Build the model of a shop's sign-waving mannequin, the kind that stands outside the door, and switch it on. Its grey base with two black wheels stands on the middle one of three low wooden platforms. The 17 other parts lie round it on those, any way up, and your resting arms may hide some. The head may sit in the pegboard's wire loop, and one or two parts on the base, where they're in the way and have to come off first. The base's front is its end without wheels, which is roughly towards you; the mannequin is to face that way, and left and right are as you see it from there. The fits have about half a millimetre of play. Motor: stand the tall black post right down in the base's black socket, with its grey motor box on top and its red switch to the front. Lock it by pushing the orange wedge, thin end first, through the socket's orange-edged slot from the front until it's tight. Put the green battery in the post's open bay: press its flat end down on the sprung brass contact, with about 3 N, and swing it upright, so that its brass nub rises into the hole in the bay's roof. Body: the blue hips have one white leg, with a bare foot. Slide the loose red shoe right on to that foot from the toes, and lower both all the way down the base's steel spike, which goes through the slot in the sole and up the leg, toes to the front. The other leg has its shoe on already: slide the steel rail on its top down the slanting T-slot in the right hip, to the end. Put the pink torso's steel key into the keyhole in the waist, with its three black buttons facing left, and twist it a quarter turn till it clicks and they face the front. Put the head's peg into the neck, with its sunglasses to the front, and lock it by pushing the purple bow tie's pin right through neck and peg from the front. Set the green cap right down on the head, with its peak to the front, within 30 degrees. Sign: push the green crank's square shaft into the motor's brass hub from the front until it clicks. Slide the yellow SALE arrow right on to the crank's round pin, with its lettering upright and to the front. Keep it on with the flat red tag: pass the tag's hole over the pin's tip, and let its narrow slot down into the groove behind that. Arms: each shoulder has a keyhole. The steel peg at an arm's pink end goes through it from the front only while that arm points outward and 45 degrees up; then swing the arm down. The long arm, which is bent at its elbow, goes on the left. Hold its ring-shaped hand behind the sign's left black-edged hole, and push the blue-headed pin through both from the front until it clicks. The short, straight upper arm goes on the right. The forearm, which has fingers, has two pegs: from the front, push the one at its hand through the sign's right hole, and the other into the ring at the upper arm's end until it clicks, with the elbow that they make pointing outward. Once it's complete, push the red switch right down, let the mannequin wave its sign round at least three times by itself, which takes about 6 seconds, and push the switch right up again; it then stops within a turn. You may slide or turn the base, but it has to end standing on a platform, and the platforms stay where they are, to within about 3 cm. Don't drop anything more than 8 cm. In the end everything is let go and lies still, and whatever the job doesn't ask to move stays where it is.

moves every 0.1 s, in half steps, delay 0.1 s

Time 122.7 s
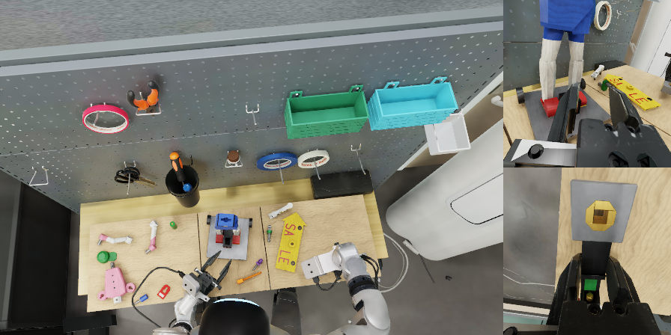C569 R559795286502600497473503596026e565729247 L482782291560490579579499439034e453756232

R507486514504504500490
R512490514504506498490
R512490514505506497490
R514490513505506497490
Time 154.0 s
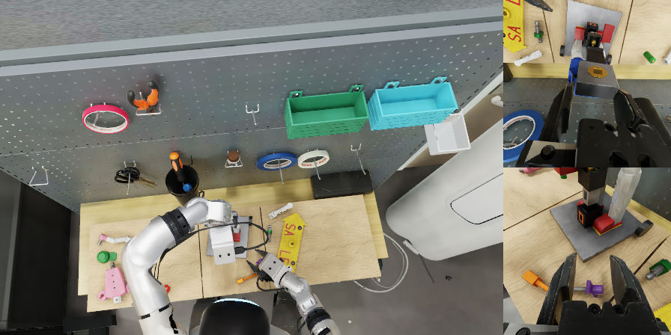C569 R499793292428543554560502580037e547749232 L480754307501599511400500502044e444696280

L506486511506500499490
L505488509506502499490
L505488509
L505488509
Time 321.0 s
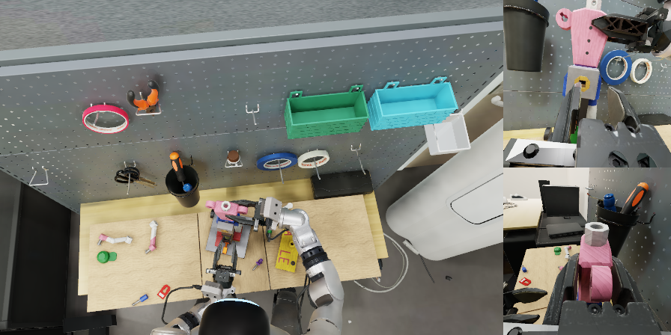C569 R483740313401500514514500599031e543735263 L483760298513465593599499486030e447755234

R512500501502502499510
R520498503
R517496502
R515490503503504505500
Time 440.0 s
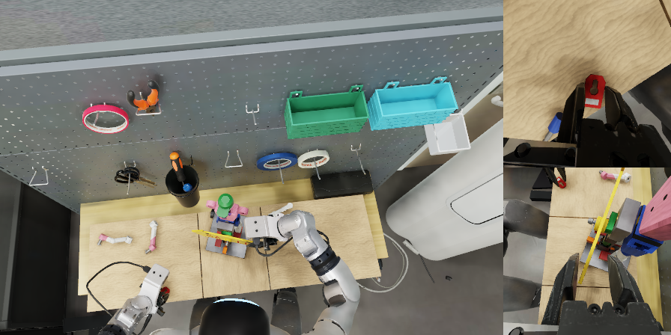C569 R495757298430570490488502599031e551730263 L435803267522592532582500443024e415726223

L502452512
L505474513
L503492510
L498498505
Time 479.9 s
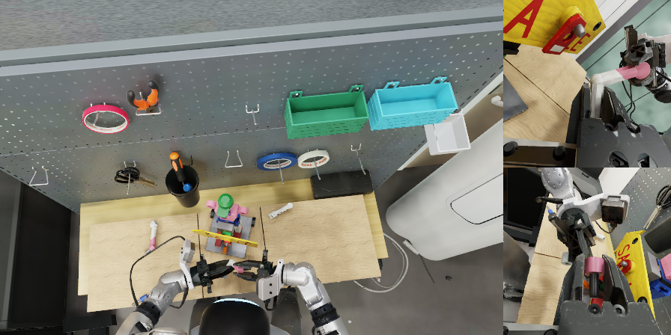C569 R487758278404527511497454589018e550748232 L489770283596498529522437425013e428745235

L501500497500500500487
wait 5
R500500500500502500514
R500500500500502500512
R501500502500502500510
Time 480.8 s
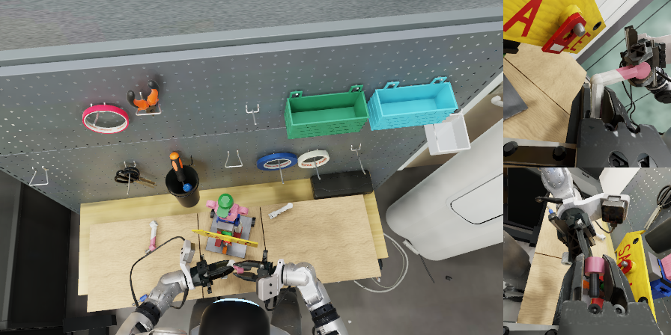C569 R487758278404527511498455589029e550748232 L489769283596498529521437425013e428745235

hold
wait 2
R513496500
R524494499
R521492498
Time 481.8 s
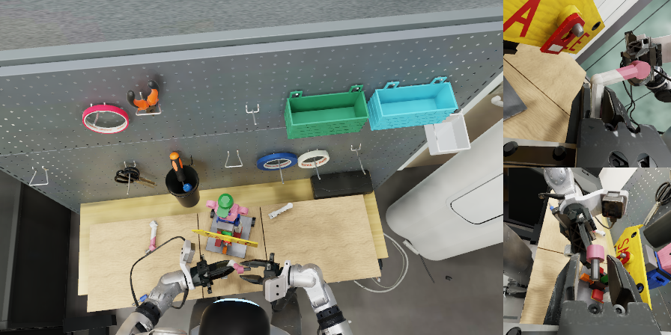C569 R492758278405528512498454589029e552746230 L489770283596498529521437425013e428745235

R517490498
R517490498
R517492498
R511492499
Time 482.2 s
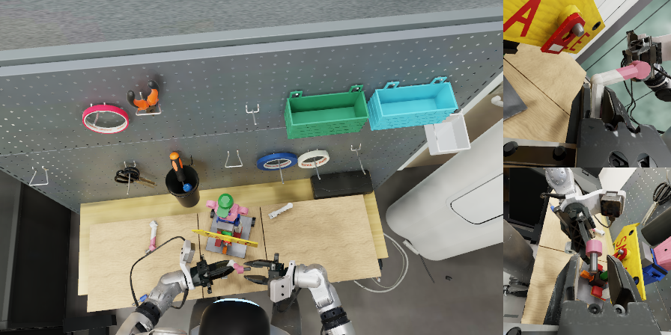C569 R495757277405527512498454589029e554745230 L489770283596498529521437425013e428745235

R506494499
R504496500
R504498500
hold
hold
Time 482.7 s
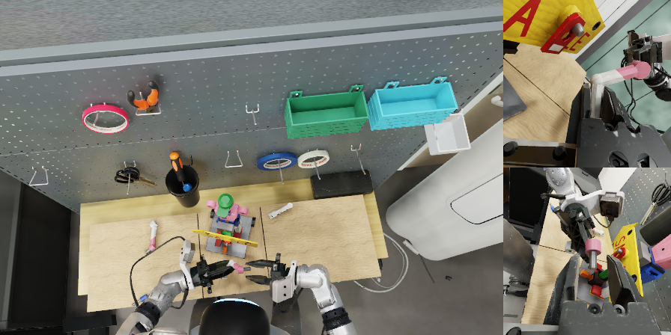C569 R495756277404527512498454589029e554745230 L489770283596498529521437425013e428745235

hold
hold
hold
hold
hold
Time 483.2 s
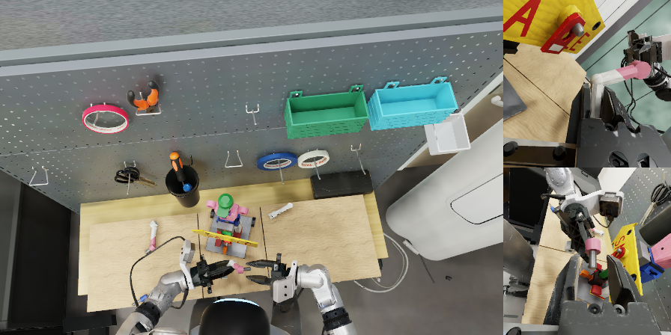C569 R496756277404526512498454589029e555745228 L489770283596498529521437425013e427745235

hold
R507478496493514504500 L482502505514498513490
R515458494484528508500 L463502510529496526490
R515438508474542511500 L446496517548492540490
R510432524470550511500 L443484520559492544490
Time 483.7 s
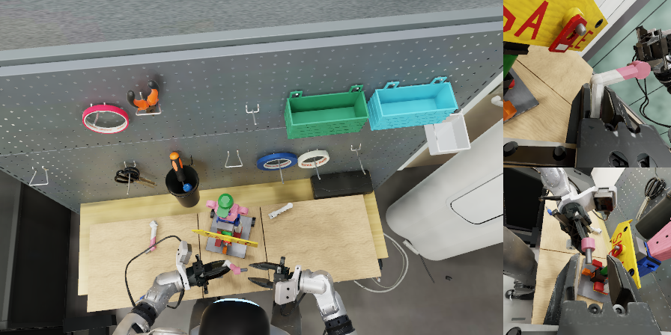C569 R498751276406525522512463592029e555744225 L484771284595506532530450419013e425742233

R497444551463552506500 L453466518565482543490
R487460565456552502500 L464452517568476539490
R480474578453552500500 L470438520569472538490
R480484574447554498500 L466430529570474540490
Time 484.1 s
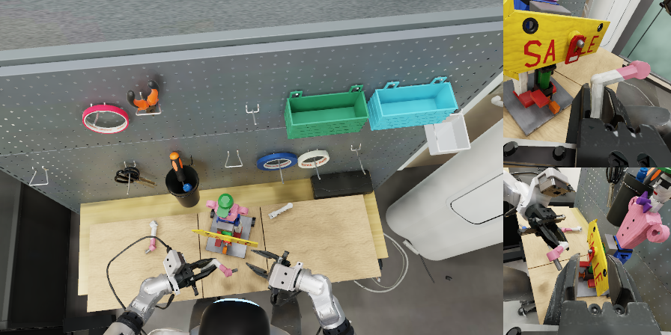C569 R496741288415528545542484589029e553745231 L476766285587517547549491413013e419736228

R485496557453544495500 L468424534569480543490
R493506542461534493500e444500588 L470422538569488546490
R503516523476522492500e476494544 L476418541567494551490
R503512510488510495500 L479420542565494552490
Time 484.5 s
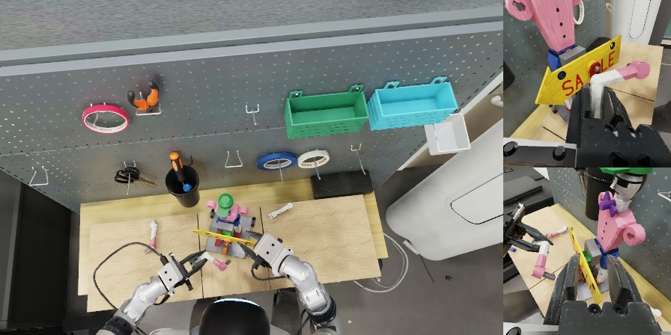C569 R493739296426540554559502580029e544747245 L470755290577519561552537423013e415728226

R504508503496504497500 L479420542564492555490
R502502504 L478420541563490553490
R500500504 L476424541564488555490
R500498504 L478426541562484556490
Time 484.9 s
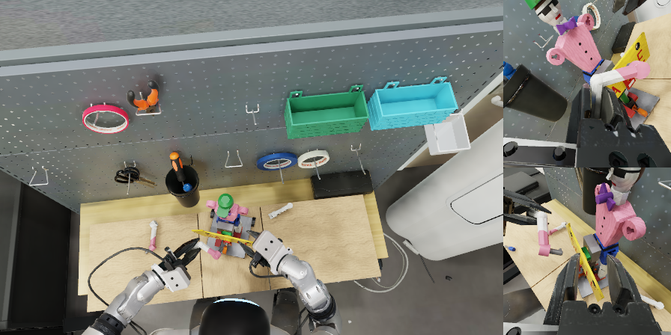C569 R493740296427542554560503580029e544747247 L467744296568520571536575444013e413721226

L483434540562482556490
L488440538561480556490
Re513494504 L496444536562478556490
Re516492505 L502446535564478555490
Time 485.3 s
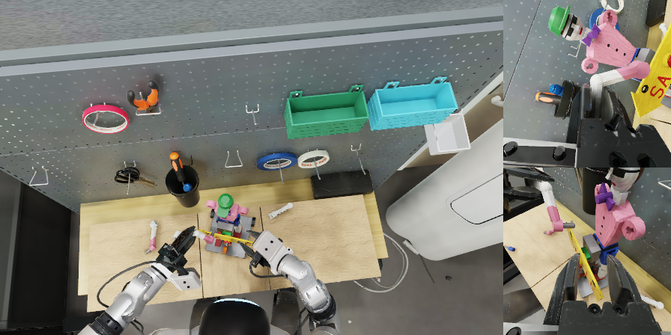C569 R494740296428542554561502579029e544746247 L465735302554514583511597476013e412718228

L504454525554482544490
R496496502 L503464514542486533490
R499496503 L500480504523492518490
R500498504 L499490503512496510490
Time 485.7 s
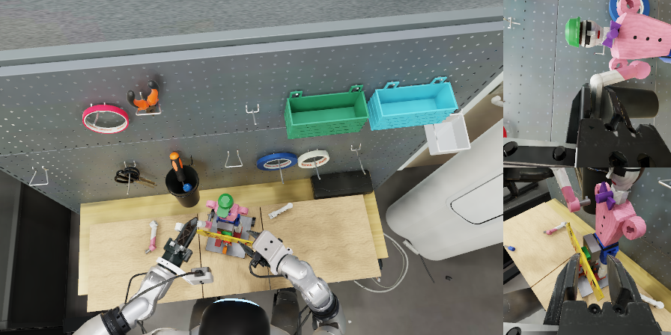C569 R493740296427542554560503580029e546746247 L467729306547503588491600502013e412719233

L498494501506498503490
L498490501
L499490503
L499488503
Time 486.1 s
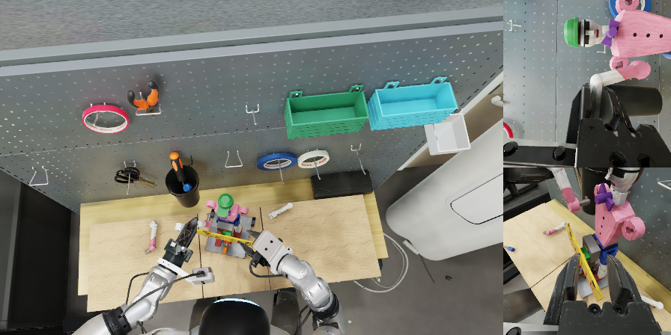C569 R493740296427542554560503580029e546746247 L467730306546503589489599502013e412720234

L499490503
L498490501
L498490501
L498490501
L499490503
L499490503
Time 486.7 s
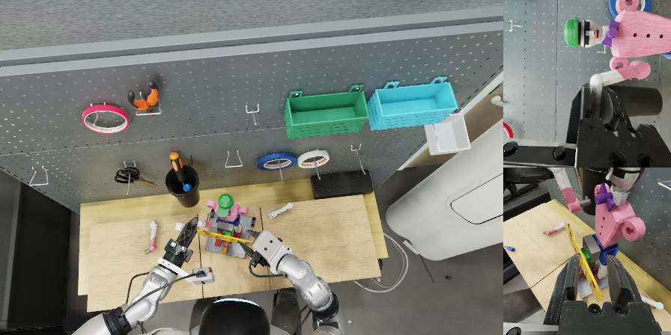C569 R493740296427542554560503580029e546746247 L467729306546503589489599502013e412720234

L498490501
L498494501
L498492501
L499492503
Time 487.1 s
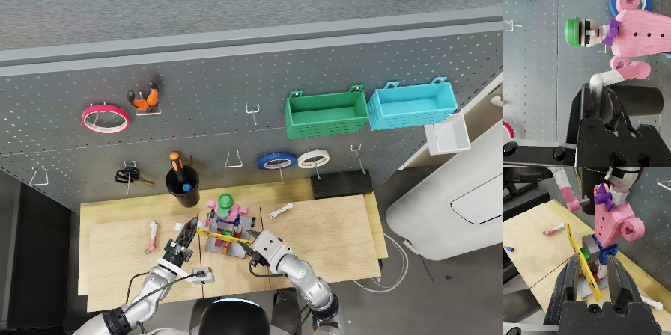C569 R493740297427542554561502579029e546746247 L466729306546503589489599502013e412721233

L499492503
L501492502e507526487
L499492503e514550475
L499492503e524568467
L496494502503500505490e530566471
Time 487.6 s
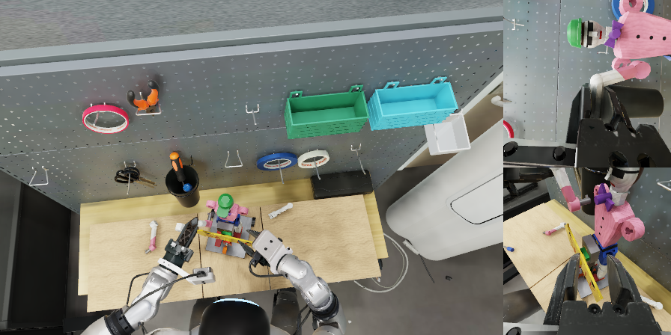C569 R493740297427542554561502579029e546746247 L467729306546502589492600503013e415727230

L498496501503500505490e536566474
L498496501503500505490e542564481
L499498503503500505490e547562487
L498498501503502505490e539546493
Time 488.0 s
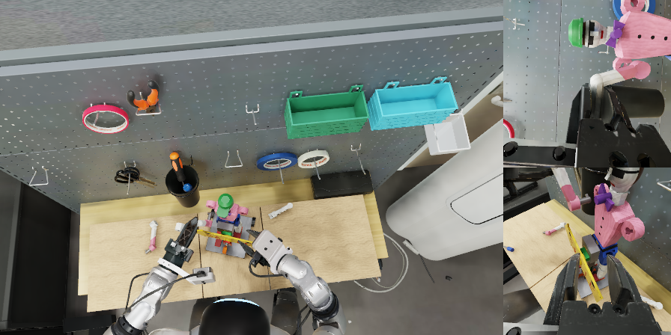C569 R493740297427542554561502580029e546746247 L467728306546501589491600503013e421738226

hold
hold
hold
hold
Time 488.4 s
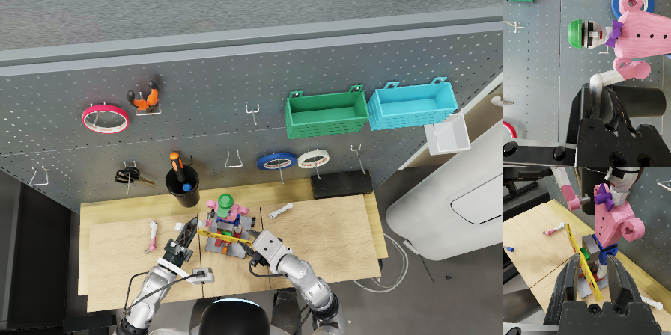C569 R493740297427542554561502579029e546746247 L467728306547502588489599504013e424742226

hold
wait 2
L501498506
L502498512
L504500516
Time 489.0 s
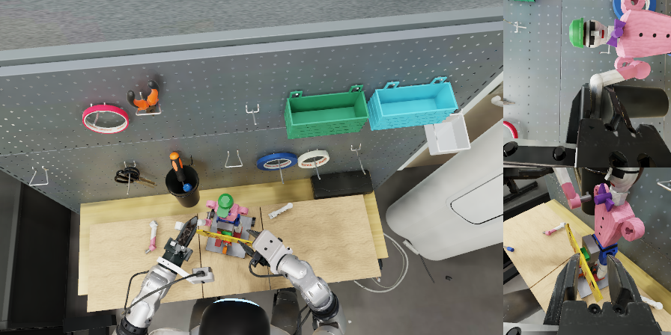C569 R493740297427542554561502579029e546746247 L467727307546501589489599505013e425742227

L503506514498498501490
L502506508
L502504504
hold
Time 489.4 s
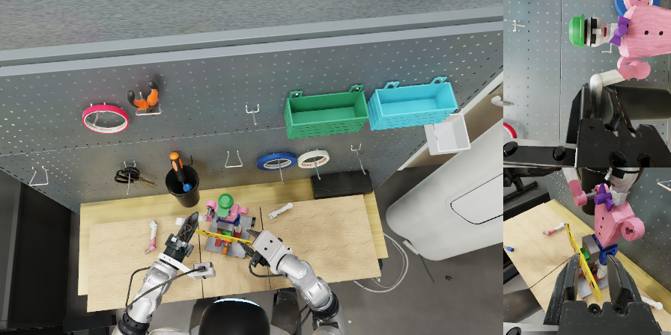C569 R493740297427542554561502579029e546746247 L467728308546501589489599504013e425743229

hold
hold
hold
L502500504
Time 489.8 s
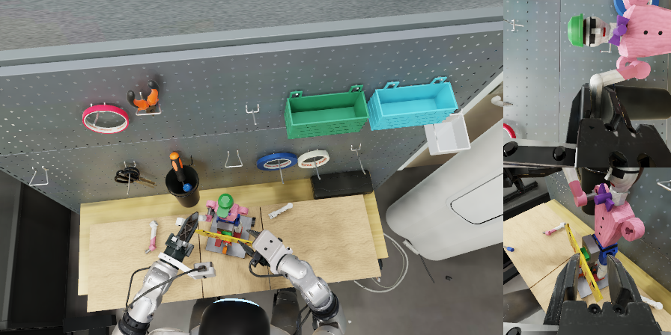C569 R493740297427542554561502579029e546746247 L467728309545502589489599504013e425743229

L502500508
L502502512
L502504512
L502504508
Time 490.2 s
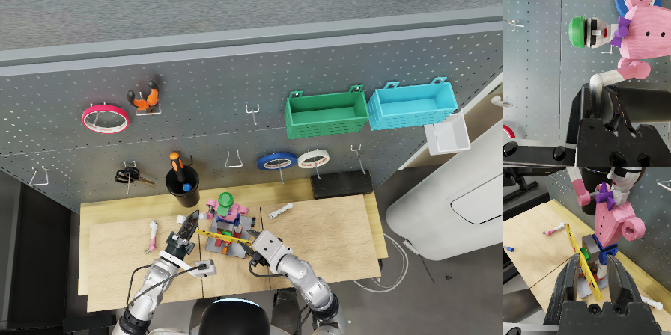C569 R493740297427542554561502579029e546746247 L468728310546501589489599504013e425743231

hold
hold
hold
hold
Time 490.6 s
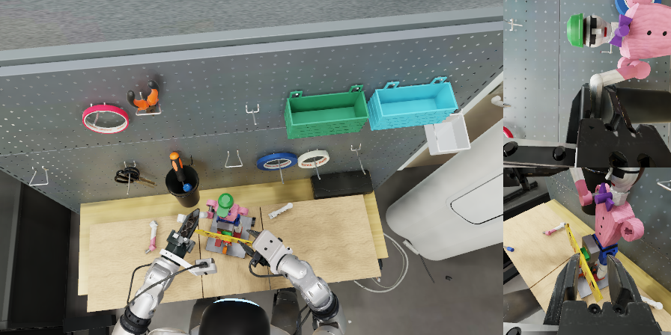C569 R493740297427542554561502579029e546746247 L468728311545501589489599504013e425743232

L501500506500502500490
L502500512498504501490
L503500510
L501500511
L502502512499504498490
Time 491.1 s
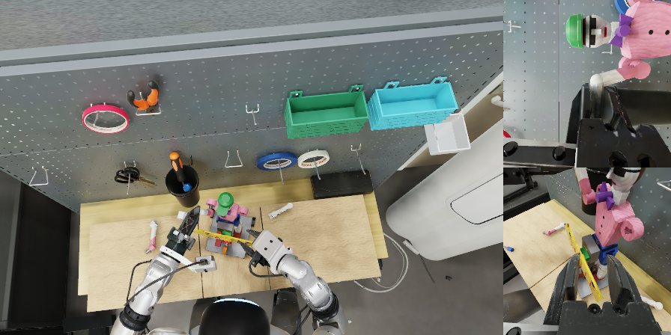C569 R493740297427542554561502579029e546746247 L468728312547502588488599505013e425743234

L501502511
L501502511
L502502512
L501502511
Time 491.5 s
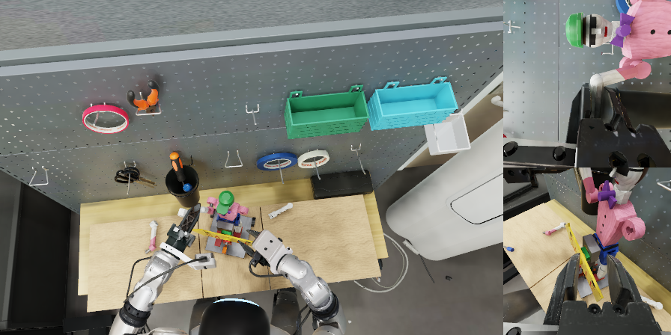C569 R493740297427542554561502579029e546746247 L468728315548501588488599505013e425743235

L503502505
hold
hold
hold
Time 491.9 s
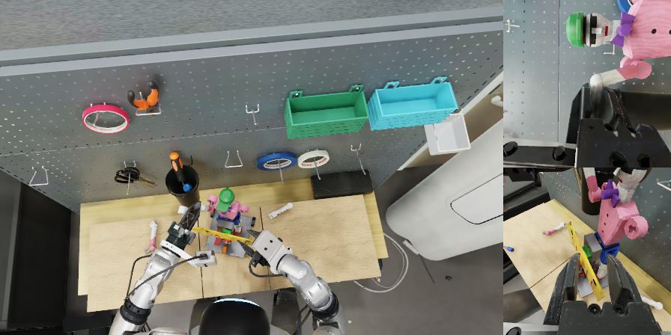C569 R493740297427542554561502579029e546746247 L468727315548501588488599505013e425743237

hold
L501502502496508502490
L497500504496512500490
L497500504496510500490
hold
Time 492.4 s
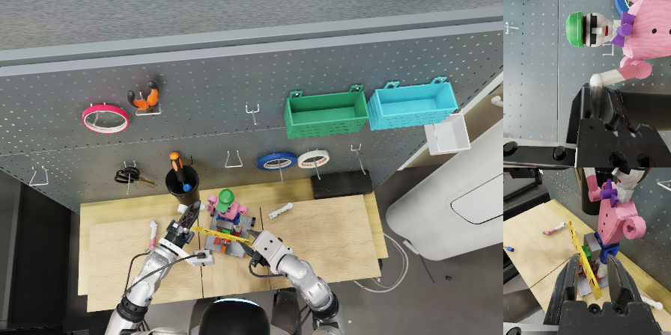C569 R493740297427542554561502579029e546746247 L468727316551503586488599504013e423742238

hold
hold
hold
hold
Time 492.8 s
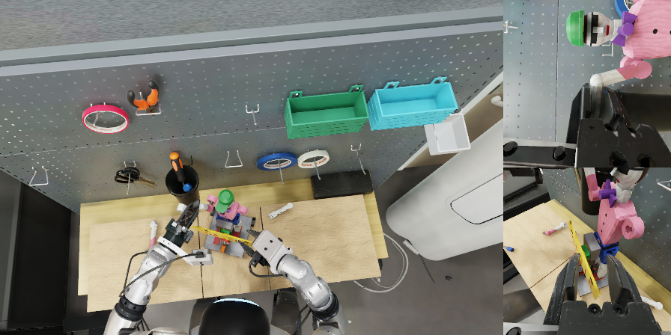C569 R493740297427542554561502579029e546746247 L468727316552503586489599503013e423741238

hold
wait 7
L499500494502498499490
L497500490504496498490
L498500488504492500490
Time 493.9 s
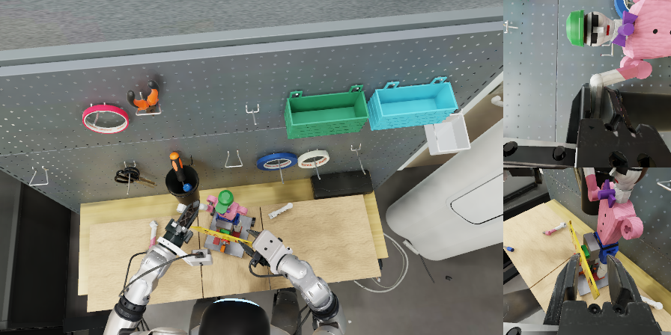C569 R493740297427542554561502579029e546746247 L468728315551502586490599503013e423741237

L498500488505492502490
L495500487504490503490
L495502487503490501490
L497502490503494501490
